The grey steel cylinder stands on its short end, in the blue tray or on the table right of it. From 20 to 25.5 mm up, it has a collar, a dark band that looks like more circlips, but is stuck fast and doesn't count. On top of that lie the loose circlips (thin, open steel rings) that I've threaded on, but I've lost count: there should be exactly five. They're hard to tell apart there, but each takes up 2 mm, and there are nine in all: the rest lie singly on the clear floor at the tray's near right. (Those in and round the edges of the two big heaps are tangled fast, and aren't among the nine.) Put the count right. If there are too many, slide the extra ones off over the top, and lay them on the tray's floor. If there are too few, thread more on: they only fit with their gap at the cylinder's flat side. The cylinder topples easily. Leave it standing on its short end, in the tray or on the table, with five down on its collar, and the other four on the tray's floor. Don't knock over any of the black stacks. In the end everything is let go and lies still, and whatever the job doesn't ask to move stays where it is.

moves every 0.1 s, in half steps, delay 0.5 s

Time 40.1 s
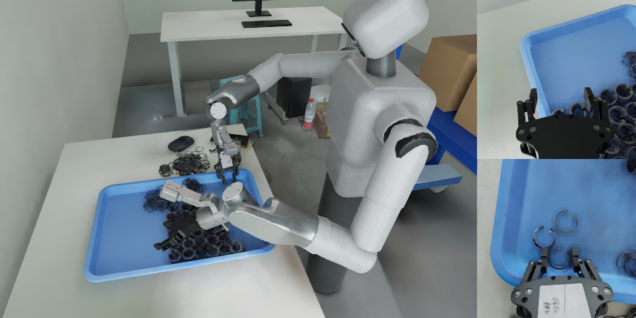C538 R489698470520584450407500463034e535620551 L446673389418557507512504599070e572665374

hold
hold
hold
hold
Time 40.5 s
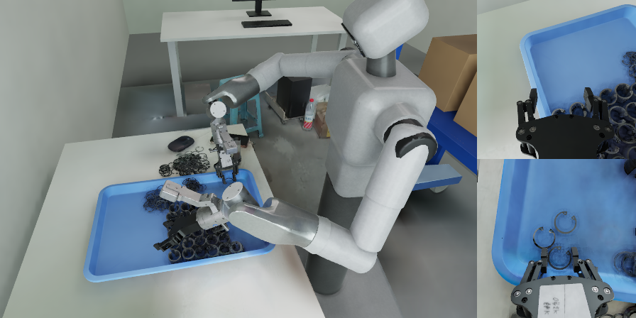C538 R489697470520584450407500463034e535619551 L446673389418557507512504599070e572665374

R485498489498506498500
R474498481495510497500
R471500477494512499500
R478502482496510499500
R483502485498508498500
R485502487498506498500
R490502490e491490494
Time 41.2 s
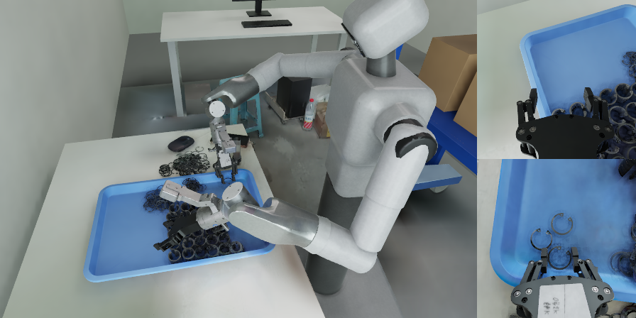C538 R487696469520583448406500465034e535619551 L446673389418557507512504599070e572665374

R495508495e493490495
R498514500
R500518502
R502518500
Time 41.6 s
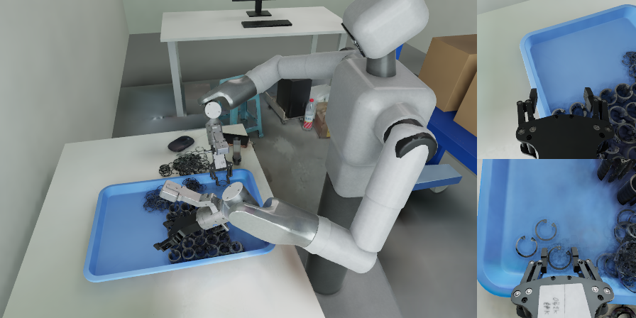C538 R483696466517581445404500471034e533621548 L446673389418557507512504599070e572665374

R500512500
R500508500
R500506502
R502504502
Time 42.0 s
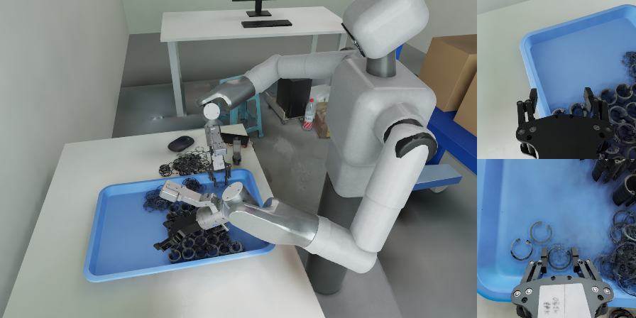C538 R482697465516581443404500472034e532620547 L446673389418557507512504599070e572665374

R502504500
R502504502
R500504502
hold
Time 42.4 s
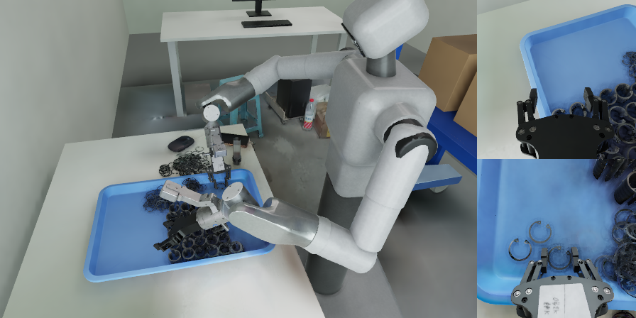C538 R482698465516581443404500472034e532620546 L446673389418557507512504599070e572665374

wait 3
R500500498500502500514
R500500500500502500508
R502500500500500500505
hold
hold
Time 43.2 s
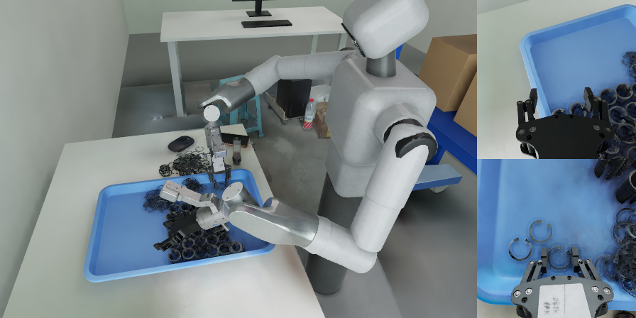C538 R482699465517581444404500472034e532620546 L446673389418557507512504599070e572665374

hold
R500490500
R500482500
R479456529496514501505
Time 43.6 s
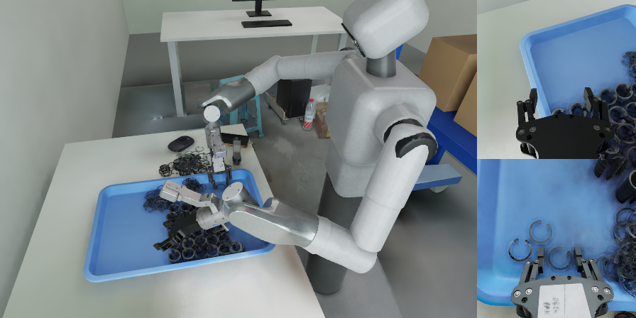C538 R482699465516581444404500473043e532620547 L446673389418557507512504599070e572665374

R460434557494526501505
R454444575495528503500
R464462566495522503500
R470474565496520501500
R480482541496512501500
R486484544496514501500
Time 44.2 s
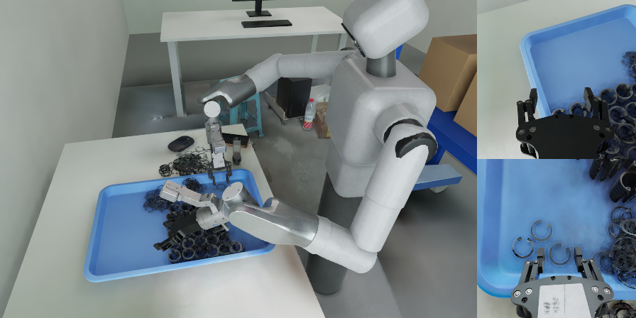C538 R482696466515580443403501475044e533619549 L446673389418557507512504599070e572665374

R491482557496518501500
R489482576496522501500
R493488546498512500500
R505492546498512500500
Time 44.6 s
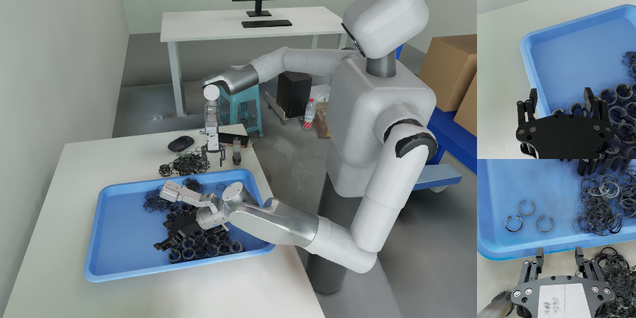C538 R474687481503578438400499493047e540615558 L446673389418557507512504599070e572665374

R515490556496516501500
R517492576496522501500
R513494544498514500500
R528498535498512500500
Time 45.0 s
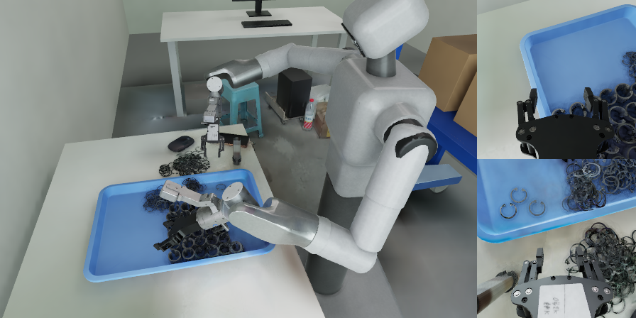C538 R472684492496577436400499505047e546613563 L446673389418557507512504599070e572665374

R544498536496516501500
R556504554496520499500
R537502531498512498500
R542508516498512500500
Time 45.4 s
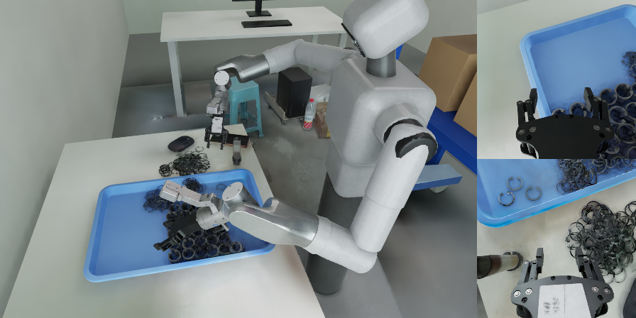C538 R474682503489576436401498516047e555611569 L446673389418557507512504599070e572665374

R558512505496518501500
R578520513495520497500
R552512506497510496500
R531516482498512498500
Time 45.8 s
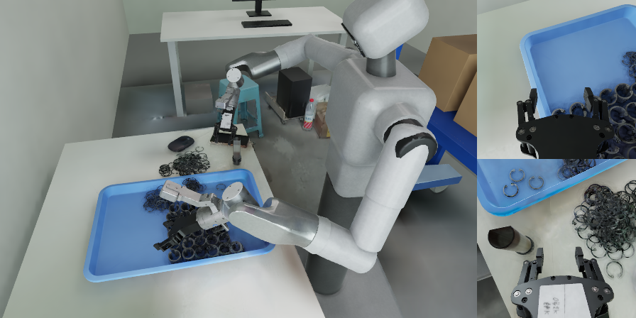C538 R482682511481574435403499526047e567607574 L446673389418557507512504599070e572665374

R518518460496516501500
R528524458496512499500
R522518467498510498500
R514512479500508498500
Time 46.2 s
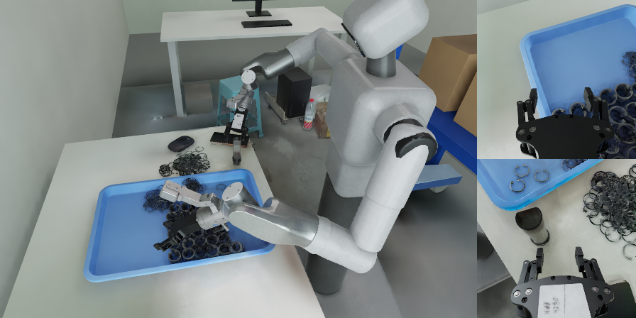C538 R492684513474572436407499537047e578603577 L446673389418557507512504599070e572665374

R504508481
R494506483
R494504481
R493504485
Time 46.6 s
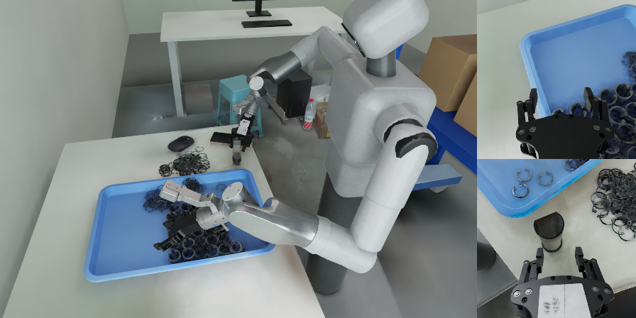C538 R496687507467571437411499546047e580602578 L446673389418557507512504599070e572665374

R493502487
R494502489
R494504489
R492506489
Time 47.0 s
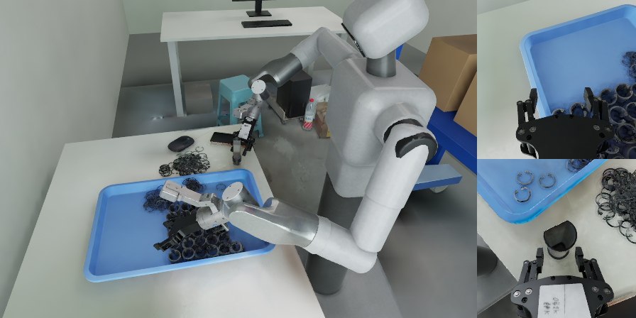C538 R496689503466571438412500548047e579603577 L446673389418557507512504599070e572665374

R494504493
hold
hold
hold
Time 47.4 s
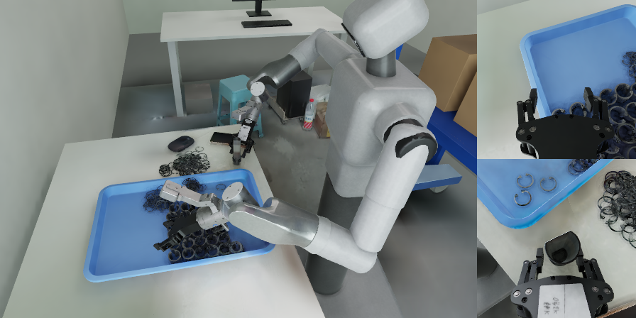C538 R495690501466571438412500548047e578604577 L446673389418557507512504599070e572665374

R500504500500500500495
R500506502500500500495
R500506500498500500495
R500502500500498500495
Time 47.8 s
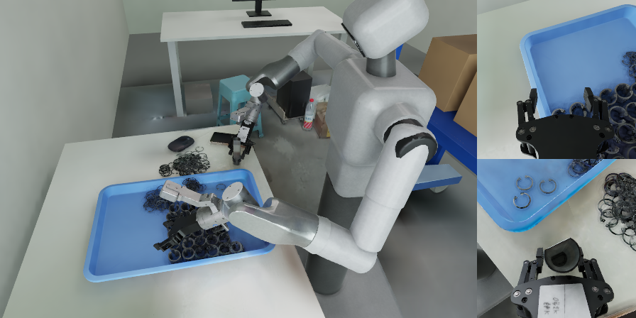C538 R495690500466571438412500548047e576605577 L446673389418557507512504599070e572665374

R502502500500498500495
R500500500500500500495
R500500500500500500495
R502500500500500500495
R502500500500500500495
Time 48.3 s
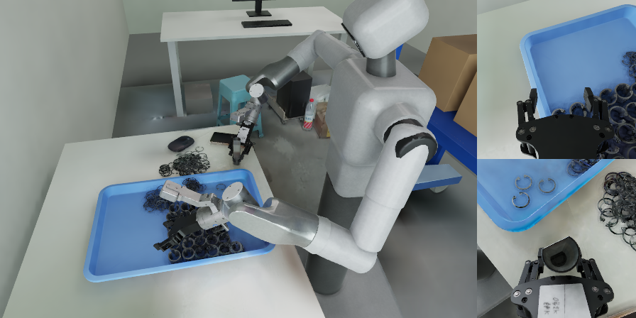C538 R494691500466571438412500548042e576605577 L446673389418557507512504599070e572665374

R500500500500500500495
R500500500500500500495
R500500500500500500495
R500500500500500500508
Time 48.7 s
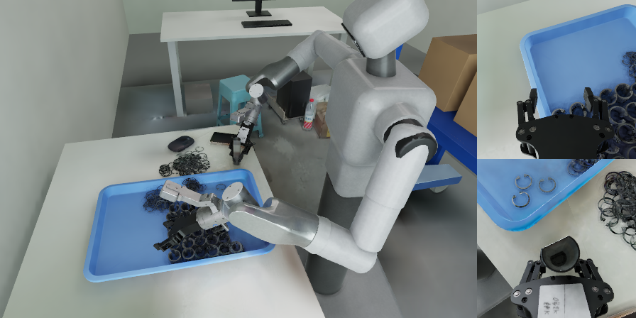C538 R494691500466571438412500548036e576605577 L446673389418557507512504599070e572665374

hold
hold
hold
R500496500500500500514
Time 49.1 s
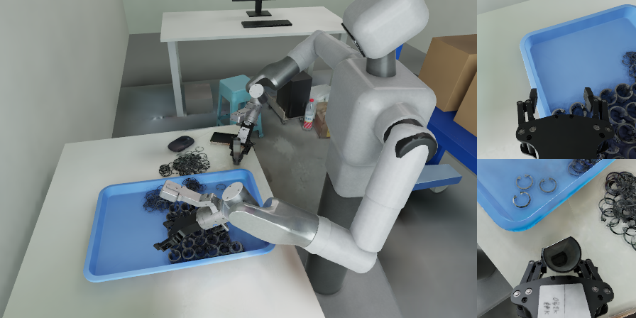C538 R495691500466571438412500548034e576605577 L446673389418557507512504599070e572665374

R500492500500500500508
R500496500500500500505
R498502500
R498502500500500500495
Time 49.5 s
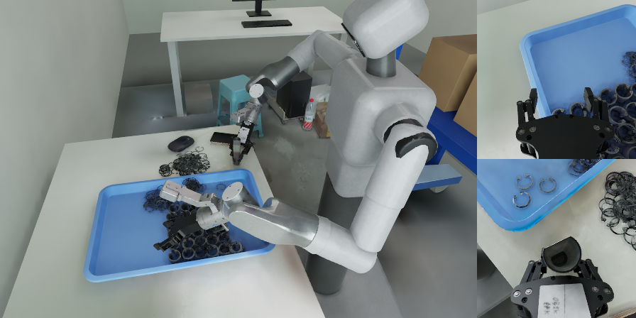C538 R495691500466571438412500548034e576605577 L446673389418557507512504599070e572665374

R500502498500500500495
R502500498500500500495
R502500498500500500495
R502500498500500500495
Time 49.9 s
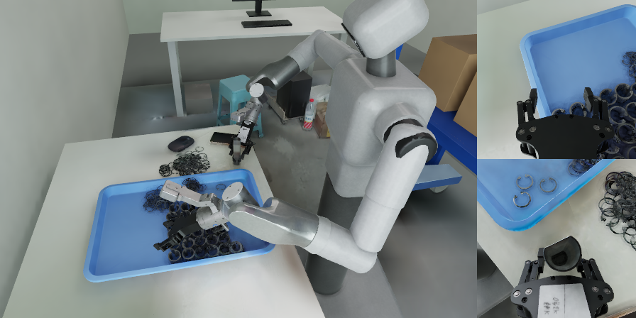C538 R495691500466571438412500548043e576605577 L446673389418557507512504599070e572665374

R500502500500500500495
R500502500500500500495
R500500500500500500495
R500500500500500500495
